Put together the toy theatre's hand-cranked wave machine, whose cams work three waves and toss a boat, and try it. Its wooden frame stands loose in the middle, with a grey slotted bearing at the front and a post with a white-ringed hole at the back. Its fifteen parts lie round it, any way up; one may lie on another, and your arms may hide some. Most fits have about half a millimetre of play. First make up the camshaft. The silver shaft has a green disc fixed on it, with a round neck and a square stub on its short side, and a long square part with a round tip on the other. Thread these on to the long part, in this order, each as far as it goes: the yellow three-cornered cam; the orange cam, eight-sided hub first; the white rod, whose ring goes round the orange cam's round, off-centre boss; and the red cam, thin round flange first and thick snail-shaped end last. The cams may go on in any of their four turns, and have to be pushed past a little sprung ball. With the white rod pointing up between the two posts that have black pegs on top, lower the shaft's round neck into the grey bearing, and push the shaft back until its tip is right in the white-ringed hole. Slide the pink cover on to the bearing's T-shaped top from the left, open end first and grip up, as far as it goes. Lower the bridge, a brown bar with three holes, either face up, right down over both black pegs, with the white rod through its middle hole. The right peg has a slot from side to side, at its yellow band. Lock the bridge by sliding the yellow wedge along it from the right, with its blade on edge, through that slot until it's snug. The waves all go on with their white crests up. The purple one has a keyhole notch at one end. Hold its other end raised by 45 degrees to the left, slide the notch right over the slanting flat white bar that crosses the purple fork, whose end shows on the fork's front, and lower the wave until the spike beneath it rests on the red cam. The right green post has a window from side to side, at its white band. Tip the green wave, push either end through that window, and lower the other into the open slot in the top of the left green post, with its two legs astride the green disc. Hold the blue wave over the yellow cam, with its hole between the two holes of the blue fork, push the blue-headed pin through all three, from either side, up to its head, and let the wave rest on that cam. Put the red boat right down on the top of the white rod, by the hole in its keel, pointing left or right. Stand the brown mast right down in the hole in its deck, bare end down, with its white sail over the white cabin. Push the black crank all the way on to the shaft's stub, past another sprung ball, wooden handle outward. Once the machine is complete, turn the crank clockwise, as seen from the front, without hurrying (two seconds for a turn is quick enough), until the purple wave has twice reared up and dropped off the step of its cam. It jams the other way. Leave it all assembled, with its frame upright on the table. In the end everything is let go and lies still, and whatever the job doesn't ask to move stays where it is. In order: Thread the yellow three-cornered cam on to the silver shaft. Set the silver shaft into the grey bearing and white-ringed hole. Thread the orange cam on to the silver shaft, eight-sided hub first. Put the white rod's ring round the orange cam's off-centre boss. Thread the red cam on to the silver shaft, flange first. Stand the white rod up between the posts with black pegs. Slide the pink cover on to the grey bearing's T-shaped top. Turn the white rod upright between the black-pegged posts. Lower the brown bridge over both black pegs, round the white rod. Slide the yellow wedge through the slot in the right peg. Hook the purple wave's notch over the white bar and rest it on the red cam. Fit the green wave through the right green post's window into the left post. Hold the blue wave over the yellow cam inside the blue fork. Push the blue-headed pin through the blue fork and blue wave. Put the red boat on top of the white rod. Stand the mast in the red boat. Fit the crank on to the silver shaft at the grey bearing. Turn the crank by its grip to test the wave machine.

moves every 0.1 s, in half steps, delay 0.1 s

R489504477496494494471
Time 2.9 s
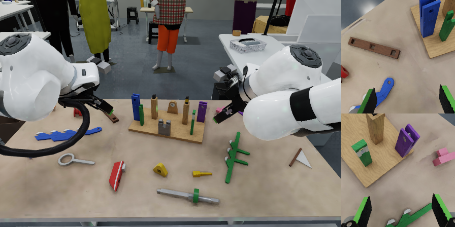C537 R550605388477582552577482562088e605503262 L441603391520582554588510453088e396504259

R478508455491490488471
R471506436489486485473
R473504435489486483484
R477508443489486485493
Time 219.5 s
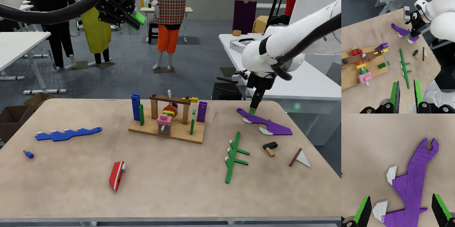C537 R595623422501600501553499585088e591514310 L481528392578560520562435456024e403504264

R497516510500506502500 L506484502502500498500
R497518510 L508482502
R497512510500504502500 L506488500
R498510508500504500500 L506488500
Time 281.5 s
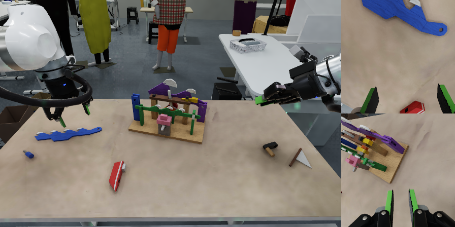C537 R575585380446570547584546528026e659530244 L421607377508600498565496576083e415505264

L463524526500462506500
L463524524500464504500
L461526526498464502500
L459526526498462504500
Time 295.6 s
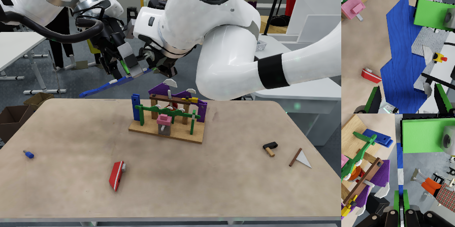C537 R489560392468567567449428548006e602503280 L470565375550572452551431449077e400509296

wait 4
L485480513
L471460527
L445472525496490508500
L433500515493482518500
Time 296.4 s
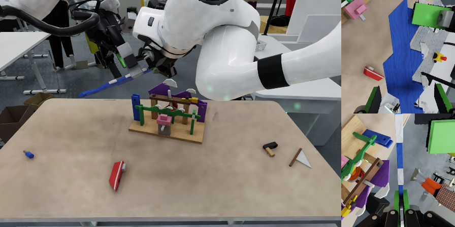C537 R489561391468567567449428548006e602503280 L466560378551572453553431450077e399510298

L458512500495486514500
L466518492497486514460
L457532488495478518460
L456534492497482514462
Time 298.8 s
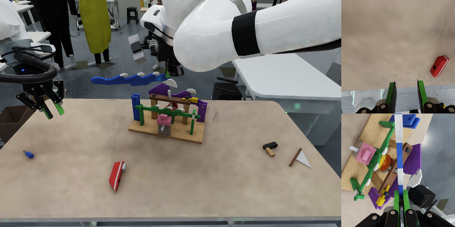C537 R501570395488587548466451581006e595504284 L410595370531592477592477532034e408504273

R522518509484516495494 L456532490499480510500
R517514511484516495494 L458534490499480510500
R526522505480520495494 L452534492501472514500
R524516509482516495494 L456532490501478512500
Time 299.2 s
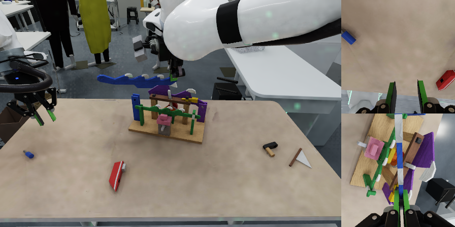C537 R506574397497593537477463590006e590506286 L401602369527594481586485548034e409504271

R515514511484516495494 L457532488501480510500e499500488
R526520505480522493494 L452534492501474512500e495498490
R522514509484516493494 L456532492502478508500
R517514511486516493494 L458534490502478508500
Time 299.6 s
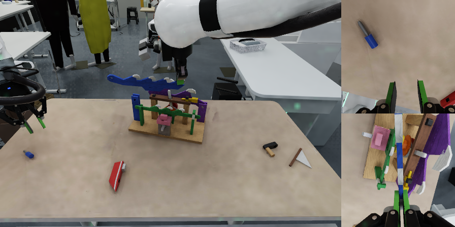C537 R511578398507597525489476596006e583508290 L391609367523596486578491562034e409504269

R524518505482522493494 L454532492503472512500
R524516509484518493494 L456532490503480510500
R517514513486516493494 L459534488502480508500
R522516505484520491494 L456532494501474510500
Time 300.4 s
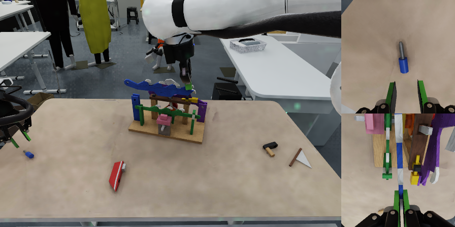C537 R520585401523597502514494599006e569517300 L376622364516599493556497583034e409504270

R510510509492510496494 L494524498
R502510500496504500494 L496508500
R500512498498502500494
R502518500
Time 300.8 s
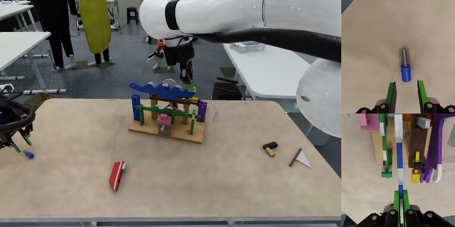C537 R522588402527596496521498598006e565521304 L376626364515599494554497584034e408504271

R500518502498502500494
R500516502
R502514500
R500514500498502502494
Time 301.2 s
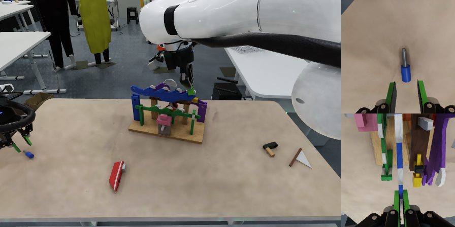C537 R522591402528596495522499598006e565521304 L376626364515599494554497584034e408504271

R500510500
R500504502
hold
hold
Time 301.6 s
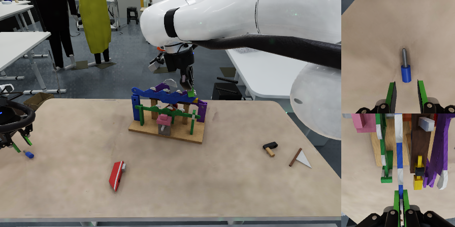C537 R522593402528596494523499597006e564522305 L376626364514599494554497584034e408504271

hold
hold
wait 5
L504518498502498500500
L506532496
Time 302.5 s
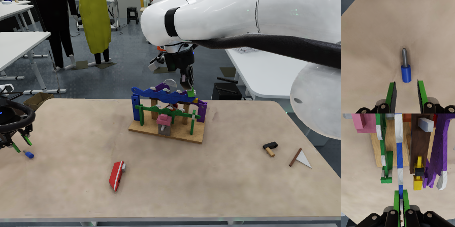C537 R522593402527596494523500597006e564522305 L376626364514599495554497584034e408504272

L508534498
L506524502
L504518504
L504520502
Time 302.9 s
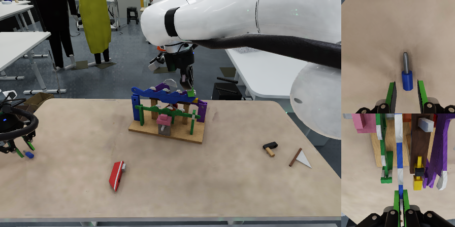C537 R522593402527596494523500597006e564522305 L376632363514599495553497584034e407504273

L504518502
L504516502
L504512502
L504514502
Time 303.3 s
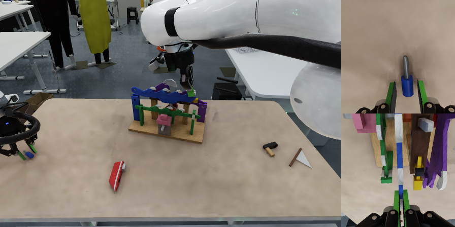C537 R522593402527596494523500597006e565522305 L377635363514599495553496584034e405504275

L504512502
L502508502
L502504502
L502502502502500498466
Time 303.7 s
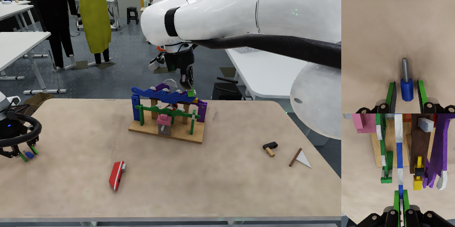C537 R522593402527596494523500597006e565522305 L377637363514599496553496584034e405504276

L502502502502500498466
L502502500500500498470
L500500500500500498480
L500500502500500500484
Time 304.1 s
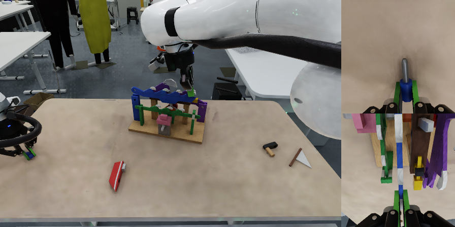C537 R522593402527596494523500597006e565522305 L377637363514599496553496585016e405504276

L500500502500500500484
L502500502500500500484
hold
hold
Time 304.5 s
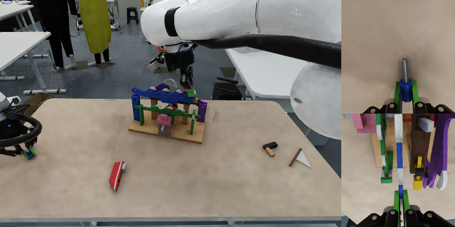C537 R522593402527596494523500597006e565522305 L377637363515599496553495585016e406504275

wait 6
L500474500
L500446500
L530434508500512492490
L561444515501524484490
L577470524503528480490
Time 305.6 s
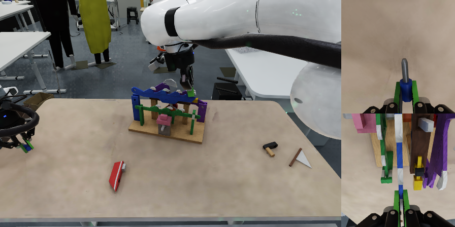C537 R522593402527596494523500597006e565522305 L381627364517598495558494581016e408504271

L567480525503526484490
L553488517503520486490
L557488519503520486490
L561486521505522484490
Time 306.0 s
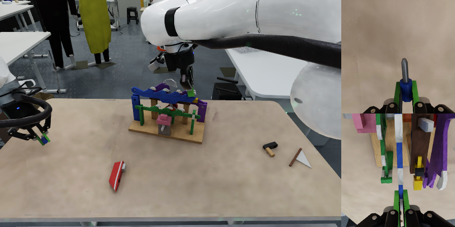C537 R522593402527596494523500597006e565522305 L394623369526596493571485569016e407504273

L557486521505518486490
L557486519505518486490
L561484519505522484490
L559486519505520486490
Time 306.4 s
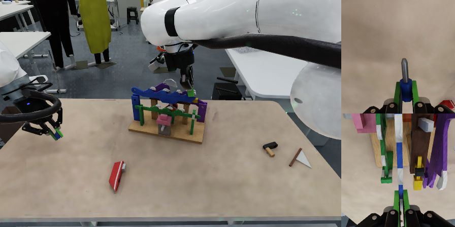C537 R522593402527596494523500597006e565522305 L405621373535593492578476557016e405504275

L557486521507520486490
L559486519507522484490
L559486519505518486490
L557486521507518486490
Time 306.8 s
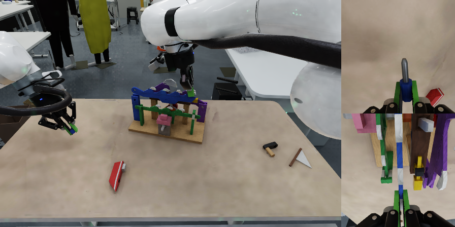C537 R522593402527596494523500597006e565522305 L417618377542590490583466544016e404504278

L559484521509520484490
L557486519507518486490
L559486519507518486490
L561484521509520482490
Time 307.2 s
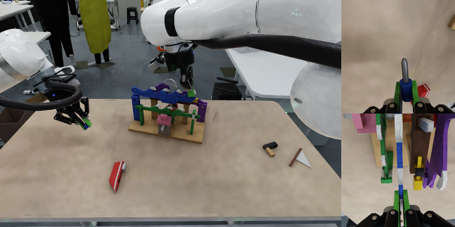C537 R522593402527596494523500597006e565522305 L429615381549587488585456530016e402505283

L557486519509518484490
L557486519509516484490
L561484521511518483490
L559486519511518485490
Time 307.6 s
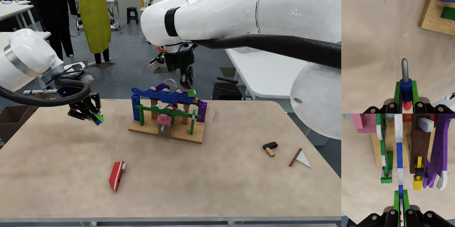C537 R522593402527596494523500597006e565522305 L442612386558581487582444513016e400506288

L557486519511518487490
L559484521513518485490
L557484521511514485490
L551488519509514486490
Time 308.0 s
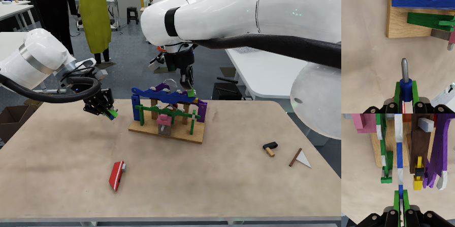C537 R522593402527596494523500597006e565522305 L452610389563577486577437500016e399508292

L545490516509514486490
L547488514509512488490
L537490512509508490490
L522492507506504494490
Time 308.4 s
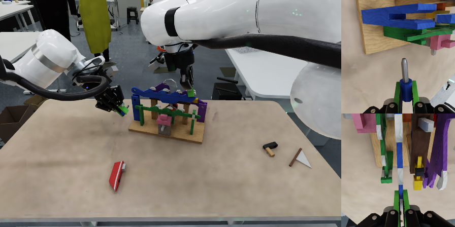C537 R522593402527596494523500597006e565522305 L461608393568572485571431488016e397510298

L513496511502504496490
L507498516
L505498518502502498490
L505496514502502498490
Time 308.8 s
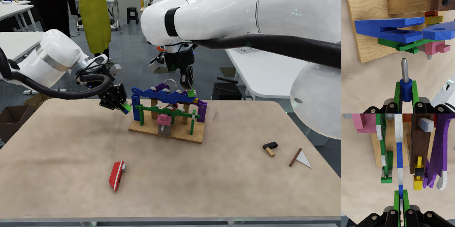C537 R522593402527596494523500597006e565522305 L463608396569571485570429486016e396511300

L505496510
L505498512500502498490
L505500514
L504498508e508504508
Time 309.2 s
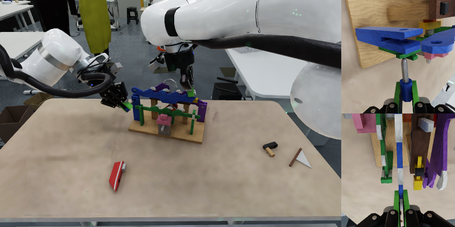C537 R522593402527596494523500597006e565522305 L463607399570570485569429486016e396512302

L504498500e512500501
L504496496
L502494496
L500496498
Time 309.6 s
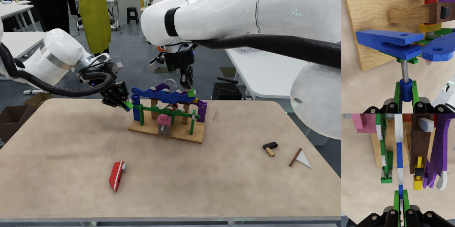C537 R522593402527596494523500597006e565522305 L464608399569571484569429486016e396512303

L502496496
L502498498
hold
hold
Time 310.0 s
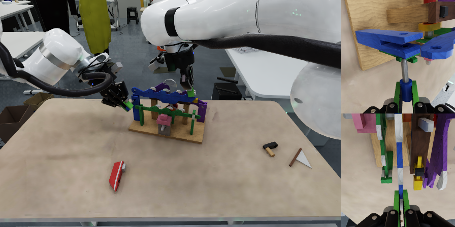C537 R522593402527596494523500597006e565522305 L464607399569570484569429485016e396512303

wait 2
R498506500
R498512502500500504494
R498512502
R500512500
R498510498
R498510500
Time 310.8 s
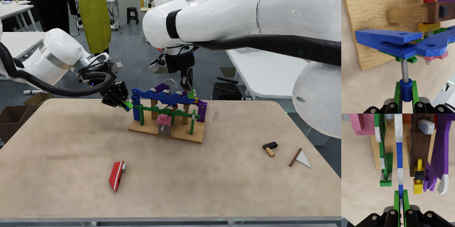C537 R522595402526596494523500597006e565521305 L464607399569570484569429485016e396512303

R498510500
R498512500
R498510500
R498512500
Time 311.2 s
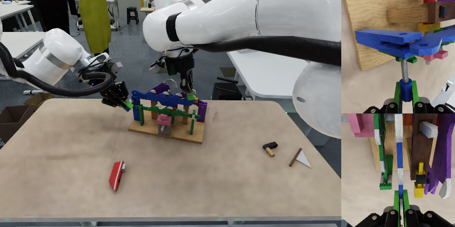C537 R522597402526596494523500597006e565521305 L464607399569570484569429485016e396512303

R498512500
R498510500
R498510500
R498512502
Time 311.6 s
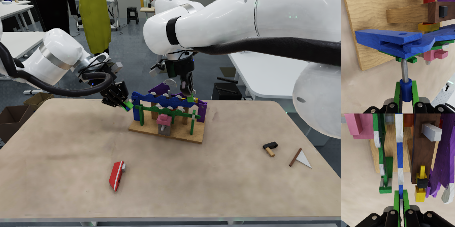C537 R522599402526596494522500597006e565521305 L464607399569570484569429485016e396512303

R498510502
R498512502
R498512500
R498510500
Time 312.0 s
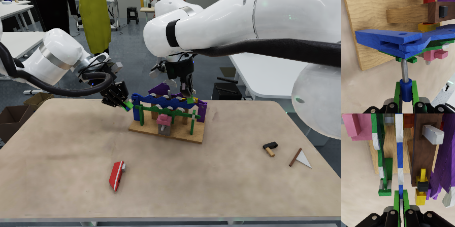C537 R522601402526596494522500597006e565521305 L464607399569570484569429485016e396512303

R498512500
R496512502
R498512502
R498506502
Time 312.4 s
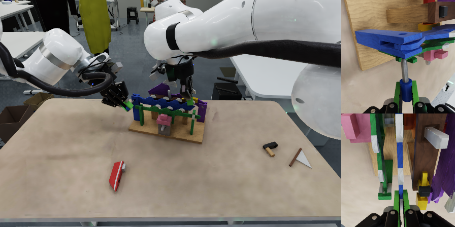C537 R522604402526596494522500597006e564522305 L464607399569570484569429485016e396512303

hold
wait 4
L502500504502502498490
L504498508
L503500514
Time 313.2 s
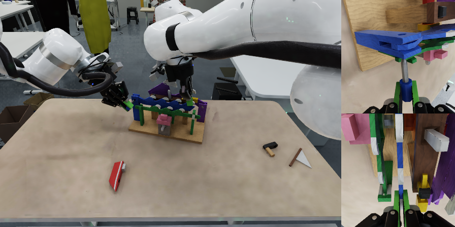C537 R522603402525597494523500597006e564522305 L464607400570570485568429484016e396512304

L503502516
L501502510
L501500510
L501500514
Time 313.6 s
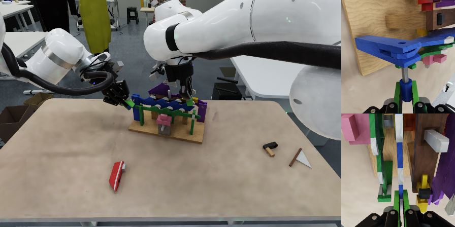C537 R522604402525597494523500597006e564522305 L465607401570570484568428484016e396513306

L501500514
L503498516
L501498514
L501498512
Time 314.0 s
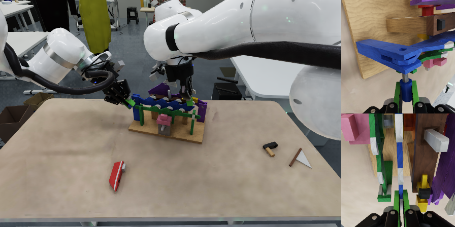C537 R522604402525597494523500597006e564522305 L465607403570570484568428484016e395514307

L503498514
L503498516
L503498514
L503498514
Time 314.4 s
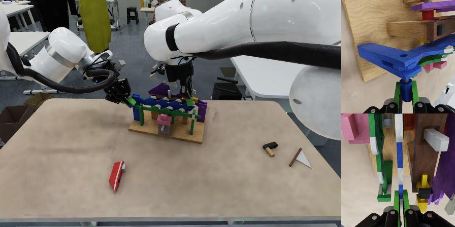C537 R522604402526596494523500597006e564522305 L466607405570570484568428484016e395515309

L503498514
L501498514
L503498516
L503498516
